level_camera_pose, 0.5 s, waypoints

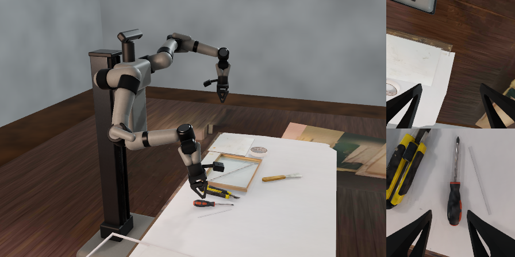R 37 766 1368, 27 96 2, 4 1 -100, 53. L 168 616 2186, 0 100 0, 6 0 100, 89. Camera 823, 0 34 94, 100 0 0
R509691592527596502504501400053 L542654796500600500506500600089

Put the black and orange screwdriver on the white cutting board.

R509693591527596501503500400054
